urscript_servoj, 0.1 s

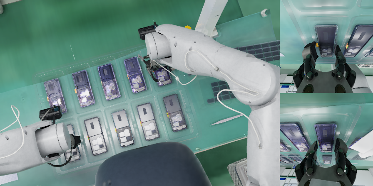R joints 15 -76 -47 -68 52 31 46, 475 -137 17, 0 0 -100, 8 -100 0, 58. L joints -23 -46 55 -120 -61 43 -9, 274 224 17, 0 0 -100, 7 -100 0, 58. Camera 180 -2 1202, 18 -4 -98, -21 -98 0
servoj([0.2704, -1.3226, -0.8116, -1.1917, 0.9079, 0.5423, 0.8003]) # right
rq_move(133) # right
servoj([-0.3988, -0.8020, 0.9534, -2.0941, -1.0693, 0.7584, -0.1567]) # left
rq_move(132) # left

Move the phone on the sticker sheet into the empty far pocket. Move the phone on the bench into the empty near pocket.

servoj([0.3119, -1.3097, -0.8081, -1.2263, 0.9115, 0.5566, 0.8189]) # right
servoj([-0.4588, -0.7813, 0.9604, -2.1307, -1.0723, 0.7770, -0.1880]) # left
rq_move(133) # left
